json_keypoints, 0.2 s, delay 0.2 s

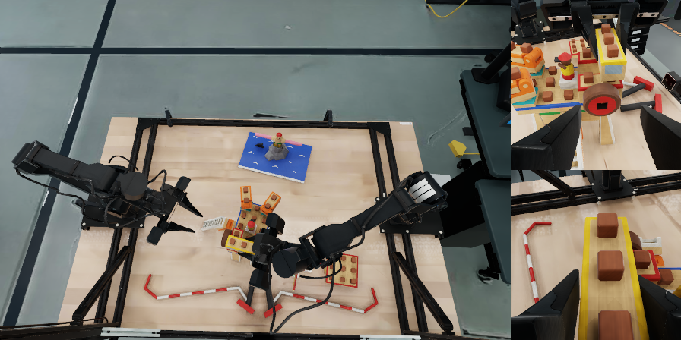R -148 46 199, 22 84 -51, 97 -25 0, 31. L -93 184 236, -31 -86 -41, -94 34 0, 42. Camera -307 13 1034, 42 1 -91, 2 -100 0
{"right": {"points": [-174.0, -54.1, 259.9, -172.9, 52.5, 199.2, -123.3, 39.8, 199.4]}, "left": {"points": [-55.4, 286.8, 284.9, -122.3, 194.5, 236.3, -64.2, 173.1, 236.2]}}

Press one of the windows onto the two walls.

{"right": {"points": [-173.1, -54.3, 249.9, -157.0, 48.1, 188.7, -137.6, 43.3, 188.9]}, "left": {"points": [-55.4, 286.7, 284.9, -122.7, 194.6, 236.2, -63.8, 173.0, 236.2]}}
